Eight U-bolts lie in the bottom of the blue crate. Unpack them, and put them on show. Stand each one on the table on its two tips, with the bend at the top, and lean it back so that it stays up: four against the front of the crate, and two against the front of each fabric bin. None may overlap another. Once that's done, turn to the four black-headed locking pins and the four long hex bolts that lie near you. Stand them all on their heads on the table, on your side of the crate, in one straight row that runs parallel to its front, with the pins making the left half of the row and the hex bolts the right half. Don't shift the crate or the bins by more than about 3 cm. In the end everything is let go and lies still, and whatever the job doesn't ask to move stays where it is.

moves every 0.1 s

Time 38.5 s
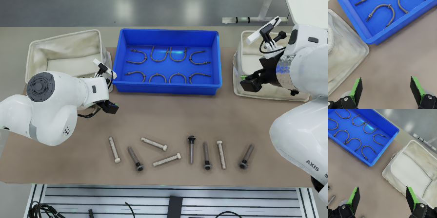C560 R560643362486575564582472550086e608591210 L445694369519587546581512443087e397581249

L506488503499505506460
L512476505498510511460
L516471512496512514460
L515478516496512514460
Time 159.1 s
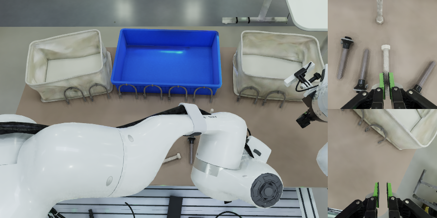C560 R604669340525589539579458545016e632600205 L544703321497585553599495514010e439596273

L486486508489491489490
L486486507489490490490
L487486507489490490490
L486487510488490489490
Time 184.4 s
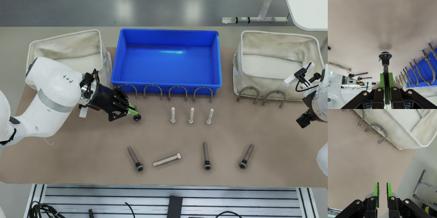C560 R604669340525589539579458545016e632600205 L470698359570571499504497600008e398582268

L501505503496498495492
L501502502498499497492
L502500502
L502497500
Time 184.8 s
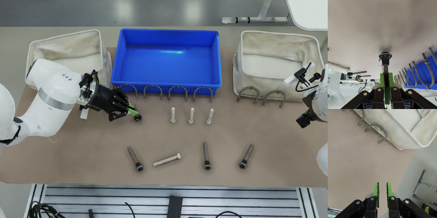C560 R604669340525589539579458545016e632600205 L470699360572569498503500600008e400583270

L501498499
L501498499
L501499499
hold
hold
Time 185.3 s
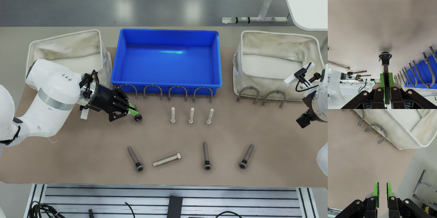C560 R604669340525589539579458545016e632600205 L471699360572569498503500600008e400583269

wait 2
L500503501500499502492
L500506501499499504492
L500505500499499504492
L500504500
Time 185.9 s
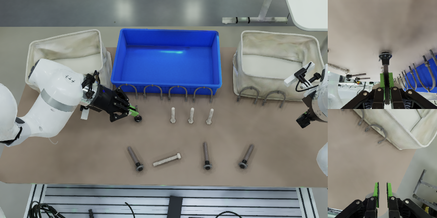C560 R604669340525589539579458545016e632600205 L471701360570571499502500600008e401583269

L500504501
L500506500
L500506501
L501505501
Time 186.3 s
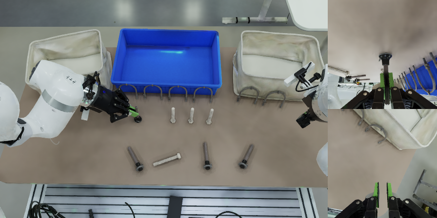C560 R604669340525589539579458545016e632600205 L471702360570572499501500600008e401583270

L500500500
hold
hold
hold
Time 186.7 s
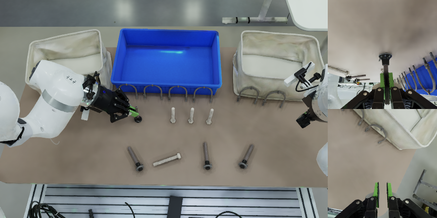C560 R604669340525589539579458545016e632600205 L471702360570572499502500600008e401583270

L500500500500500500519
L500501500500500500519
L500501500500500500519
L500501500500500500510
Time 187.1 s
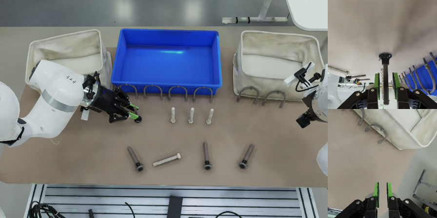C560 R604669340525589539579458545016e632600205 L471702360570572499502500600026e401583270

hold
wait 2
L487499499500502500500
L473497497501504501500
L469494489501511502500
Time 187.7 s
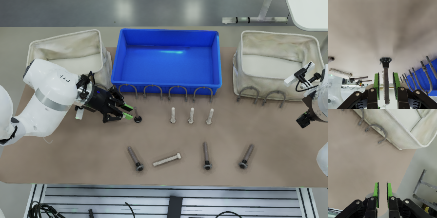C560 R604669340525589539579458545016e632600205 L464702359569573496507499600027e399583269

L477493481501517504500
L487496476500519504500
L491497476500519504500
L496497473500520502500
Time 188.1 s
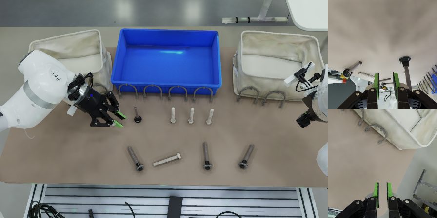C560 R604669340525589539579458545016e632600205 L459700349561576479534499594027e396582267

L499497473500519502500
L504499473500519501500
L506500474500519501500
L509501475499519501500
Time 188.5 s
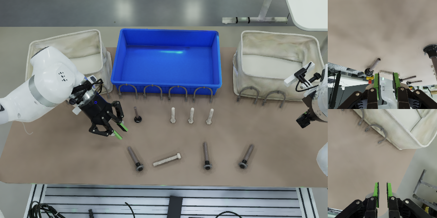C560 R604669340525589539579458545016e632600205 L461700339554577464556499583027e396582267

L510503477498520501500
L511503479498518500500
L509502485498514499500
L506502487499511499500
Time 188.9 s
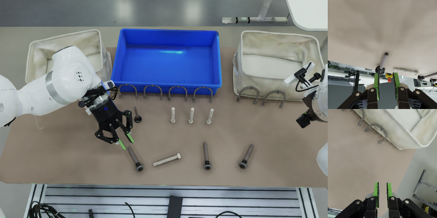C560 R604669340525589539579458545016e632600205 L465701330543575450575500566027e402583270

L503501493499507500500
L503501495499506500500
L503501495499506499500
L504502494499506499500
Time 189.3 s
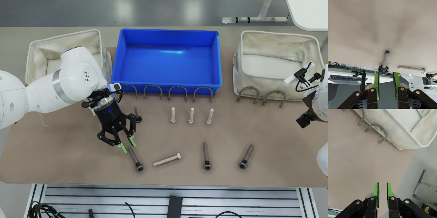C560 R604669340525589539579458545016e632600205 L467702327539574445582500558027e405584272

L505502494499505500500
L504501494499505500500
L503501495499505499500
L503502495499505499500
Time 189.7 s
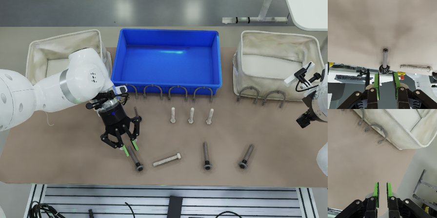C560 R604669340525589539579458545016e632600205 L469703324535573441586500551027e408584273

L501501498
hold
hold
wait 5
L501506498
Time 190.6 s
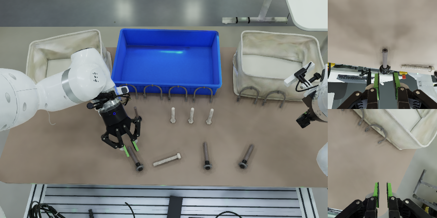C560 R604669340525589539579458545016e632600205 L469703323534573440587500549027e409585274

L501511497
L501514497
L501511498
L502508498
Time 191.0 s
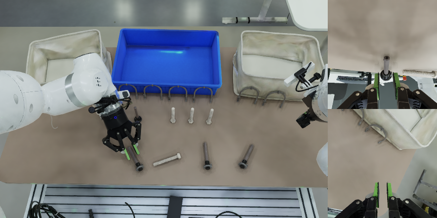C560 R604669340525589539579458545016e632600205 L469707322534573440587500549027e410585275

L502508498
L502509498
L502506499
L501505500
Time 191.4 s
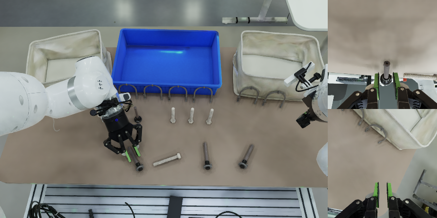C560 R604669340525589539579458545016e632600205 L470709321534573440587500549027e412586276

L501505500
L500505500500499501473
L501503500500499501473
L501501501500500500476
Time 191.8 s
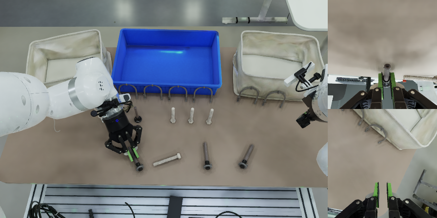C560 R604669340525589539579458545016e632600205 L470711321534573440587501550011e412586276

L501501500500500500486
L500501500500500500492
L500501500500500500492
L500501500500500500492
L500492500
L500483500
L496481508506500506492
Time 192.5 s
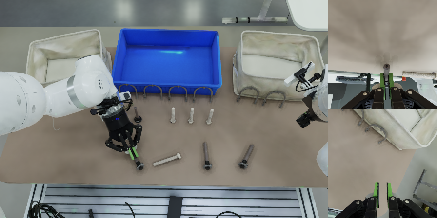C560 R604669340525589539579458545016e632600205 L471708321534573440587500550008e411586275

L491488515511500512492
L490493517514500515492
L490493516513500515492
L489492517514499514492
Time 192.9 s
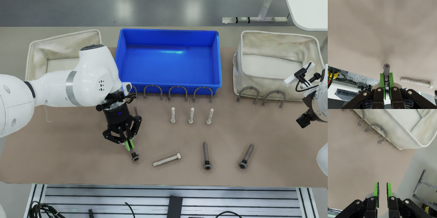C560 R604669340525589539579458545016e632600205 L466704329516589457585509551008e405583269

L489491517514499514492
L489492516515499514492
L489492516515499513492
L488492516515499512492
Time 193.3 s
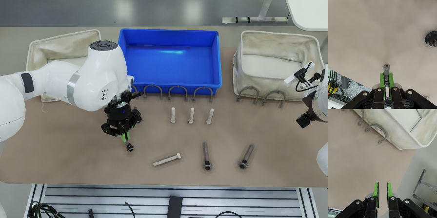C560 R604669340525589539579458545016e632600205 L462701337499597476582515555008e401582265

L487492516515499513492
L487493516515499513492
L487493516516499512492
L485494517516498511492
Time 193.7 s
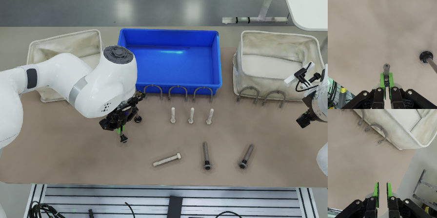C560 R604669340525589539579458545016e632600205 L457698343481598497578517560008e400582262

L484494516516498511492
L485496516517499511492
L485497516517500510492
L485498515517500510492
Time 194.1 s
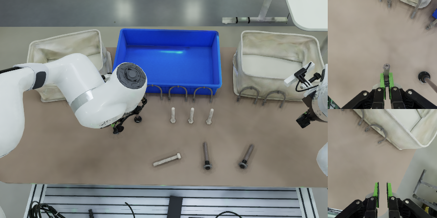C560 R604669340525589539579458545016e632600205 L450697350465592519575515565008e399581260

L484498516517499509492
L485500516518499509492
L485502516518500509492
L491501510511500505492
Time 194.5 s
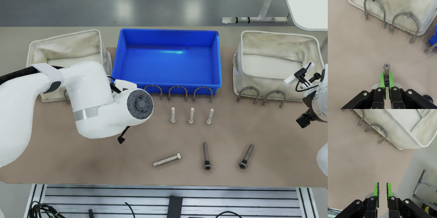C560 R604669340525589539579458545016e632600205 L445697355454581537573510568008e400581260

L494501508510500504492
L491500510511500505492
L490502509512500506492
L496502505506500503492
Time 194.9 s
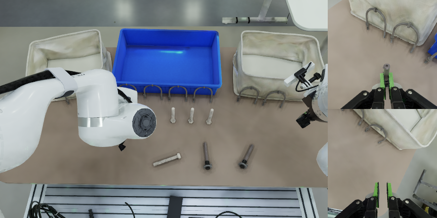C560 R604669340525589539579458545016e632600205 L442698358449571548572505569008e402582261

L496498506505500502492
L495499506506500503492
L494501506508500504492
L496502505507500503492
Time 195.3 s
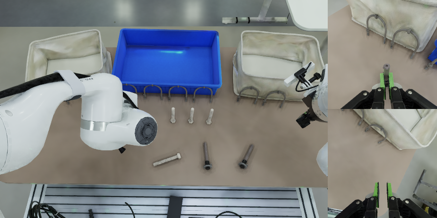C560 R604669340525589539579458545016e632600205 L439699360446564554572503570008e404582262

L495500506507500503492
L496500505505500502492
L498500503503501501492
hold
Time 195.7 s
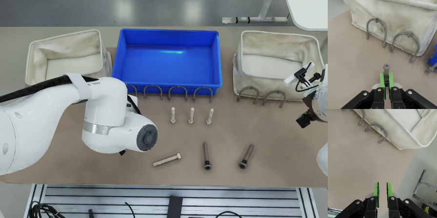C560 R604669340525589539579458545016e632600205 L438699361444560557572501569008e406582263

L500498501
hold
hold
hold
hold
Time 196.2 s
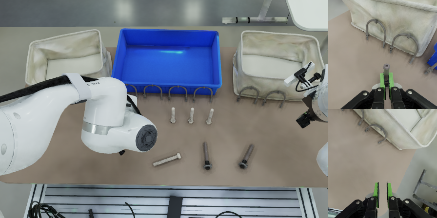C560 R604669340525589539579458545016e632600205 L438699362444560558572500569008e405582263

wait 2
L500502500
L500504499499500499492
L501506499
L501506499498499498492
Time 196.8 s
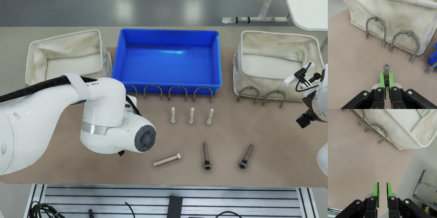C560 R604669340525589539579458545016e632600205 L438700361445561558572500569008e405582263

L501506500
L500505501
L500505501
L501505501
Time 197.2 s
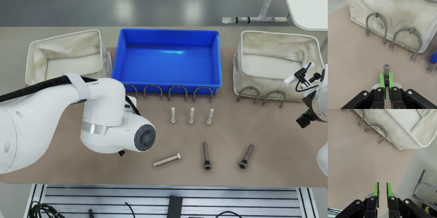C560 R604669340525589539579458545016e632600205 L438702361446562556572500570008e406582264

L501505501
L501505501
L501507500
L500500500
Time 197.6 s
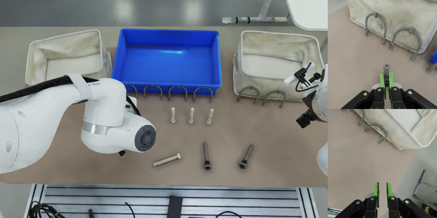C560 R604669340525589539579458545016e632600205 L438702361445562557572500570008e407582264

hold
hold
hold
L500501500500500500519
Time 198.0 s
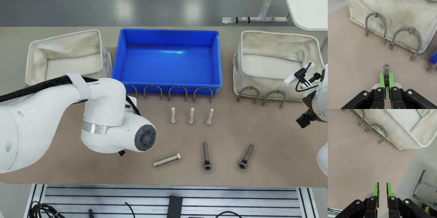C560 R604669340525589539579458545016e632600205 L438702361446562556572500570008e406582264

L500501500500500500519
L500501500500500500519
L500501500500500500510
hold
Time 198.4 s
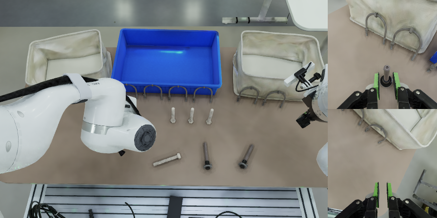C560 R604669340525589539579458545016e632600205 L438702361446562556572500570027e406582264

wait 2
R490504499500500500510 L505487495
R479508497500500500510 L510474489
R476510497500500501507 L510469487
R478509498497502501500 L499470489
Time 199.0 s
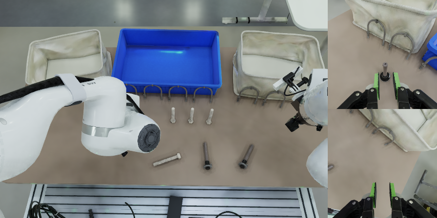C560 R598672339525589539579459545026e631598208 L442693358446562557572499569027e401581258

R478510498495505501500 L490472491
R477509498494505501500 L490471491
R475510497493507501500 L486472492498500498500
R475511495492509501500 L480475495495501495500
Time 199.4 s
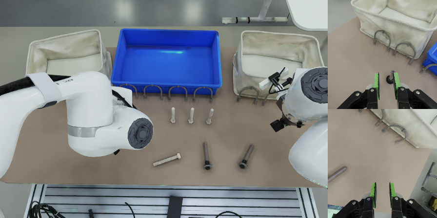C560 R589676337526592528584464541026e627592216 L437682355447564556572499569027e392581251

R478508497494506500500 L482481497496501495500
R477509499493506501500 L481483497496501495500
R475511495492509503500 L481487497494500495500
R466516495490510502500 L473483501493500493500
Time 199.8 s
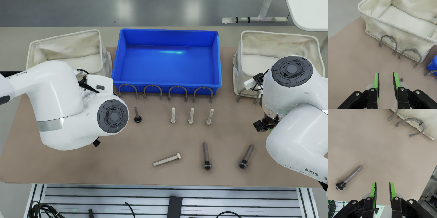C560 R580680336527595517588469535026e621587225 L430676354452571552572498569027e382583244

R464516497490510502500 L469482502493501492500
R468514497490511503500 L471490502493501493500
R468513496490510504500 L472492504492501493500
R467514496490510505500 L471493507492501493500
